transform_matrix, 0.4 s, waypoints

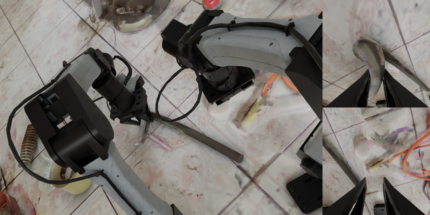R 230 -86 123, 28 -2 -96, -4 -100 1, 37. L 363 157 56, -8 1 -100, -29 -96 2, 30. Camera -215 -79 702, 66 20 -73, -30 -82 -49
right matrix: 0.960 -0.040 0.279 0.230 -0.037 -0.999 -0.016 -0.086 0.279 0.005 -0.960 0.123; gripper: 0.037
left matrix: 0.954 -0.289 -0.076 0.363 -0.290 -0.957 0.007 0.157 -0.075 0.016 -0.997 0.056; gripper: 0.030

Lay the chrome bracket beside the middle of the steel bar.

right matrix: 0.960 -0.036 0.276 0.230 -0.032 -0.999 -0.019 -0.086 0.277 0.009 -0.961 0.123; gripper: 0.036
left matrix: 0.909 0.415 -0.020 0.322 0.415 -0.910 -0.003 0.046 -0.020 -0.005 -1.000 0.069; gripper: 0.013
